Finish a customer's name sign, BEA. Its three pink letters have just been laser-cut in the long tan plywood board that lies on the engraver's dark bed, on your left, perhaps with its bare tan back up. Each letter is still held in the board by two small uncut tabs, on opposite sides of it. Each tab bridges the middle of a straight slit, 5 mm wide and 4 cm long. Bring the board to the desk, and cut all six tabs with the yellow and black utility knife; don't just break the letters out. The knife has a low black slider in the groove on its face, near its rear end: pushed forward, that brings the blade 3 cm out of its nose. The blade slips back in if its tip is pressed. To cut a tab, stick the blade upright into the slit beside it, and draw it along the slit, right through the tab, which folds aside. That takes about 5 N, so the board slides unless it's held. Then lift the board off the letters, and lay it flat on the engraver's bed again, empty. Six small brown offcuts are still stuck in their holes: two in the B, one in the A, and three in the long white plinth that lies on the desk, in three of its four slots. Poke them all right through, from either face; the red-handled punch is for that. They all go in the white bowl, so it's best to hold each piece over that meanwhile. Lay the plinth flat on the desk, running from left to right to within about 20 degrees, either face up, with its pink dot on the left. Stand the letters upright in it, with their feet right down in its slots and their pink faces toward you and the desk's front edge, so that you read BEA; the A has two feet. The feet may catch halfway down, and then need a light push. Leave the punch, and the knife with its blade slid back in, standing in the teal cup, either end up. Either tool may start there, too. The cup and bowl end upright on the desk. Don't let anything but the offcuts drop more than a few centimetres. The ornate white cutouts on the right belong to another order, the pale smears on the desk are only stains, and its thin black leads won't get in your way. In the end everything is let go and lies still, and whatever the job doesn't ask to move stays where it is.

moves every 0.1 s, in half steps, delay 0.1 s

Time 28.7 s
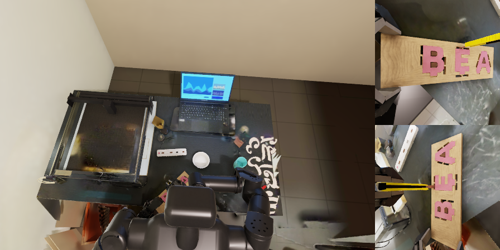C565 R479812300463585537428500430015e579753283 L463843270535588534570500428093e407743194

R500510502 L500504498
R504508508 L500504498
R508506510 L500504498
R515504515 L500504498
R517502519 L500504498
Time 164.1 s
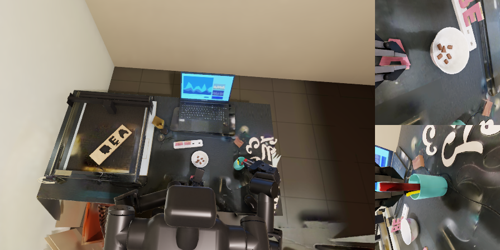C565 R591809330462576554417498444016e589768223 L523834311525581554592498461016e428769263

R498526498 L489480511513556481500
R498512500 L483484513513560483500
R498504500 L481484511513560483500
L483484513515560483500e441456525
L482490509513560483500e455462520
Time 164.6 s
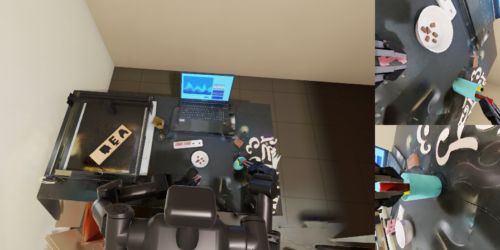C565 R591812330462576553417498444016e587769222 L522830311562568538560489420016e412760272

L482494507511558483500
L480496509513560485500
L482496507513562485500
L482498509511560485500
L486504509511558485500
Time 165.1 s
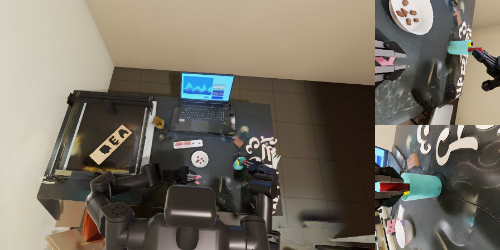C565 R591812330462576553417498444016e587769222 L520827310585553499503493400016e407753278

L490506508511556487500e555518525
L496516506508534494500e549520514
L504522510504512496500
L502516498500506498500
L502506500
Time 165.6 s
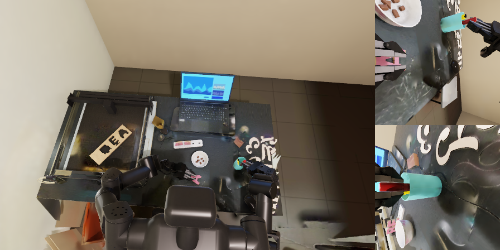C565 R591812330462576553417498444016e587769223 L518831311584547473469500405016e417756283

hold
hold
hold
R500500500502500500514 L502498498500500500540
R500500500502500500511 L500498500500500500540
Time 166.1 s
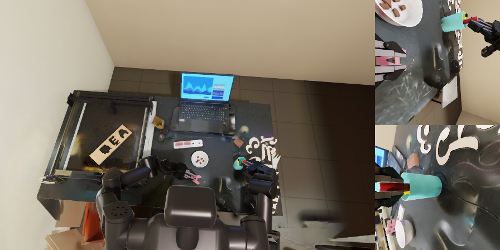C565 R591812330462575554417498444017e588768223 L518831311584547473469500405028e418756283

R502486498500500500509 L500500500500500500527
R502470500 L498502502500500500509
R506448500 L502512502
R508432500 L508520500500498500500
R516428493 L508526498
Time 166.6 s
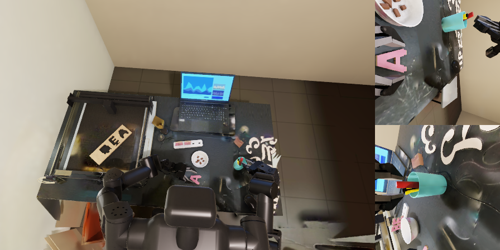C565 R591805329461575553417497444026e589768223 L518832311584547473469500405055e419757283

R519432487 L506530498
R517448487 L504524500
R513462489 L502516498
R510482494 L502508500
R506494498
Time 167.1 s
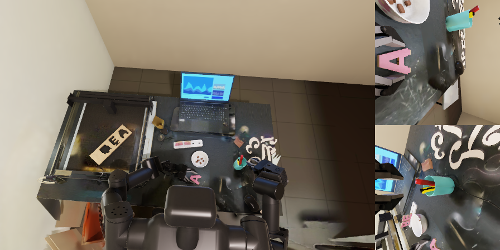C565 R593792327462575554417498444026e594766223 L519838311584547473470500405055e424759282

hold
hold
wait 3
L500500500500500500460
L500500500500500500460
L500500500500500500460
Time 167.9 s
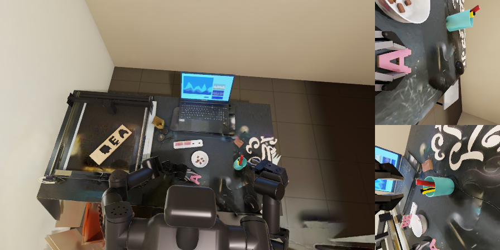C565 R594791327462575554417498444026e594765223 L519838311584547473470500405042e424759282

L500500500500500500460
L498486500500500500460
L498474500500500500460
L492448508512508509490
L489424513523516517490
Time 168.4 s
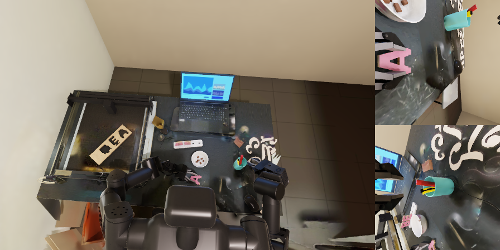C565 R594791327462575554417498444026e594765223 L519834310583549472468500405040e421757284

L485406525537528524490
L482408533546534534490
L488414545550536534490e484438549
L493424552550536534490e506448548
L499442558548534534490
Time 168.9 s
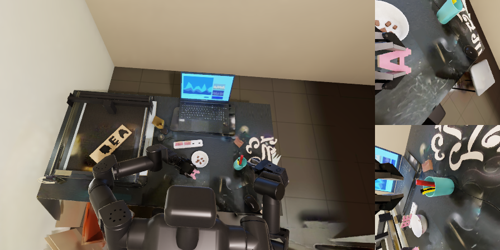C565 R594791327462575554417498444026e594765223 L514814318554581477438520424040e413741295

L507452564548534534490
L510472574548534536490
L512484581550534536490
L515500593550532538490
L517512599548532538490
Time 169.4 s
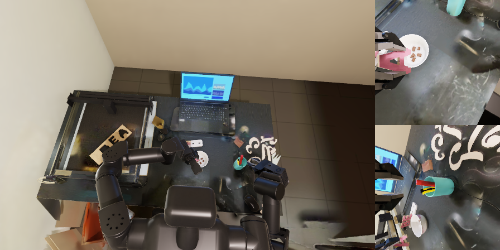C565 R594791327462575554417498444026e594765223 L515809338520598507412521458040e427731307

L521526605548532538490e597490523
L522538611548530538490e603504511
L525554595538524530490
L522558587533522526490
L513558555521514517490
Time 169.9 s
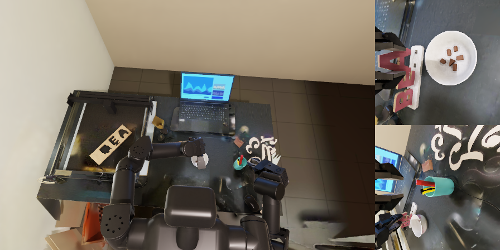C565 R594791327462575554417498444026e594765223 L520818363499591540401505486040e448730311

L507562520508506508490
L500546502e525536477
L498530496e509530482
L500516494
L500506496
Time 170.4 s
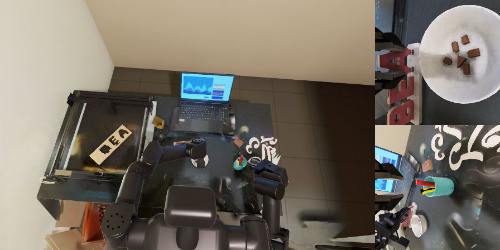C565 R594791327462575554417498444026e594765223 L521829368495588547400500490040e459736307

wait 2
L504500498
L504502498
L504502498
L500504500
hold
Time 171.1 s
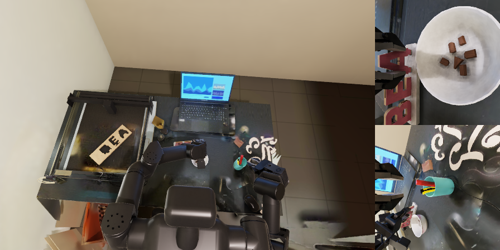C565 R594791327462575554417498444026e594765223 L522830367496588547400500490040e460736307

L500504500
L500504502
L500504502e502514492
L498506502
L496510500
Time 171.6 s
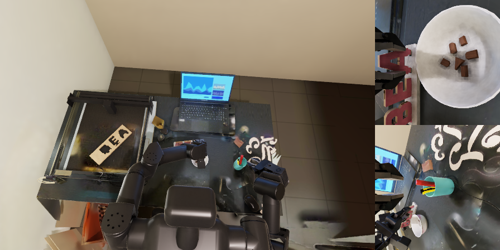C565 R594791327462575554417498444026e594765223 L522830368496588547400500491040e460738306

L496512500
L496514496
L496518492
L500500500500500500490
L500500500
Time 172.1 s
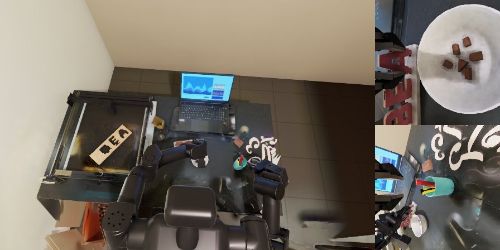C565 R594791327462575554417498444026e594765223 L523830369496587548400501491040e460741304

hold
hold
hold
Le500492506
Le500492506
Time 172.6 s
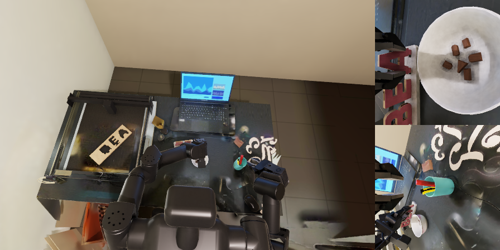C565 R594791327462575554417498444026e594765223 L523830369496588548400501491040e460742303

Le500492506
L492498502498496502490
L488494503496492502490
L494496502498494500490
hold
hold
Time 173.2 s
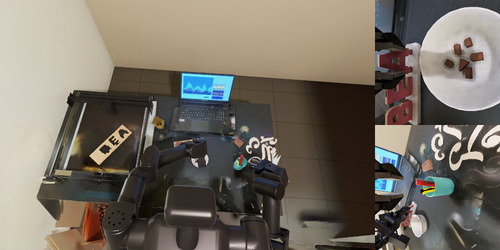C565 R594791327462575554417498444026e594765223 L522830369494588546401500488040e460742303

hold
hold
L500498502506498500490
L502498502510498499490
L504504494
L502504494
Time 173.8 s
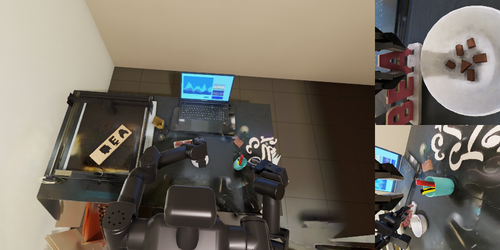C565 R594791327462575554417498444026e594765223 L522829370494586550401501486040e460743303

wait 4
L500502500
L502504500
L502504500
L504502498
L504502500
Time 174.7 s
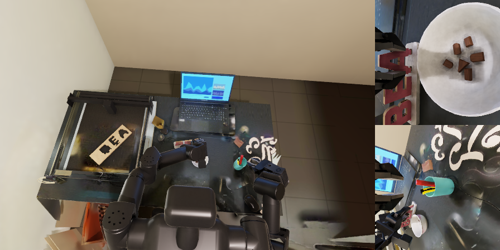C565 R594791327462575554417498444026e594765223 L521830369493586550401500486039e460743302

L504502502
L504504502
L504504500
L504506498
L504506498
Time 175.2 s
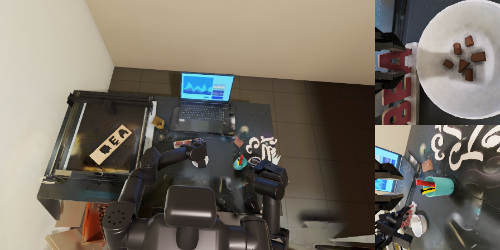C565 R594791327462575554417498444026e594765223 L521831370494586551401501487039e460744302

L504504498
L504502500
L504502500
L504502500
L506500500
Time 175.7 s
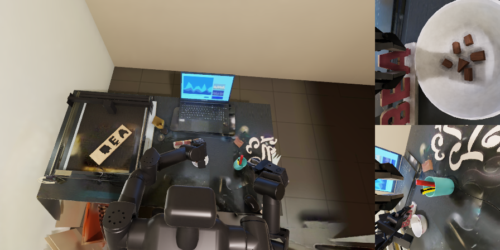C565 R594791327462575554417498444026e594765223 L521831370494586551401501487039e460745301

L506500500
L506500500
L504500500
L506500500
L504500500
L504500500
L504500500
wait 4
L496500500
L494500498
L490500499
L488500501
L488500501
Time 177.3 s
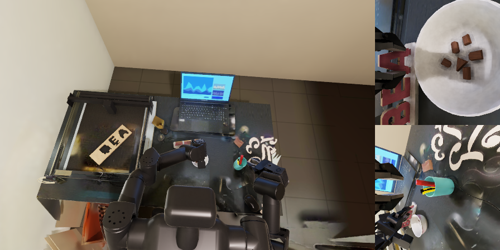C565 R594791327462575554417498444026e594765223 L521831369494586550401501487039e459745301

L488500501
L488502501
L486502501
L484502501
L484502501
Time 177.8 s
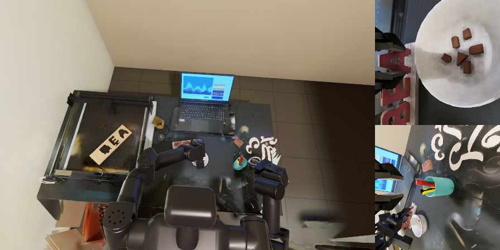C565 R594791327462575554417498444026e594765223 L519831369494586550401501487039e456745302

L488502501
L488502501498500500490
L488500501
L486500501
L486500501
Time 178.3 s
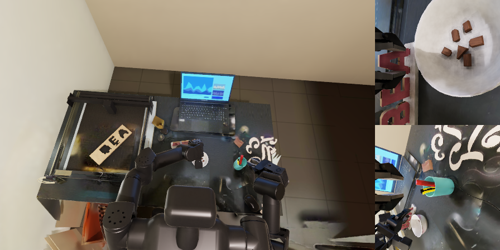C565 R594791327462575554417498444026e594765223 L517831369494587550401501487039e454745302

L486500501
L490500501
L490500501
L488500501
L486502501
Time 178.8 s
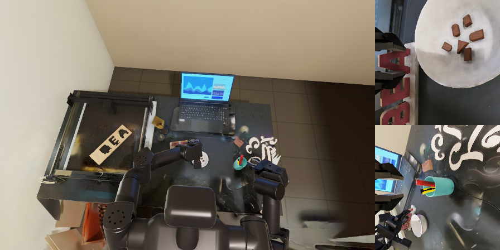C565 R594791327462575554417498444026e594765223 L515831368494587549401501488039e452745302

L488502501
L492504500
L494506500
L494508500
L494510498
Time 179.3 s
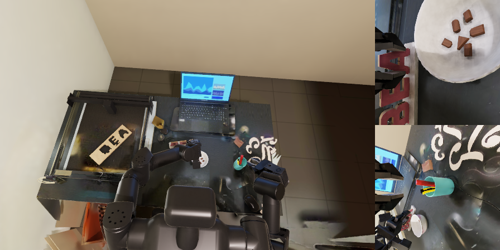C565 R594791327462575554417498444026e594765223 L514832369494587549401501487039e451745302

L494510496
L494512496
L494512496
L492516494
L492516492
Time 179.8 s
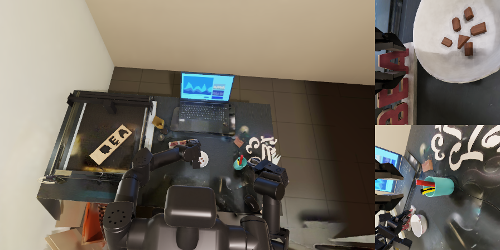C565 R594791327462575554417498444026e594765223 L514832369495586550401501487039e451746302

L500500500500500500490
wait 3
L500502498500500500515
L500502500500500500515
L500492496500500500513
L500480494
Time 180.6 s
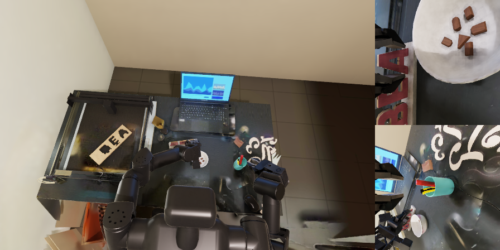C565 R594791327462575554417498444026e594765223 L514832368495586550401501488052e450745302

L500460492
L499444490
L503422484
L503408480
L503420486
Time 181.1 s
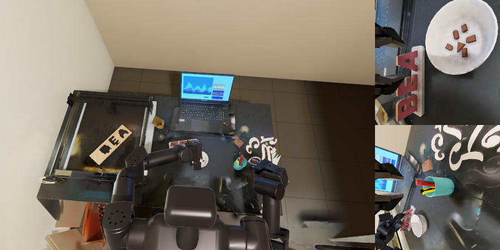C565 R594791327462575554417498444026e594765223 L514817363494587550401500487053e444743304

L502436492
L500466498
L500486504
L496498504
L496498502
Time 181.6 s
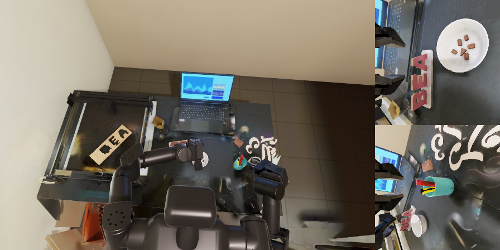C565 R594791327462575554417498444026e594765223 L515810362495586550401501488053e440741305

L496498502
L498498502
L498498502
L498498502
L498498502
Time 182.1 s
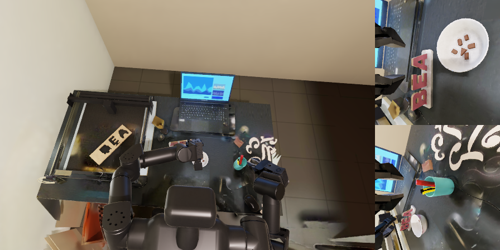C565 R594791327462575554417498444026e594765223 L515810362495586550401501488053e440741305

L498498502
hold
hold
hold
hold
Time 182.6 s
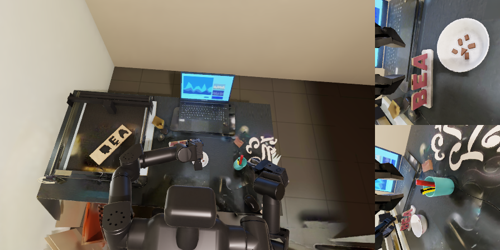C565 R594791327462575554417498444026e594765223 L515809362495586550401501487053e440741305

done
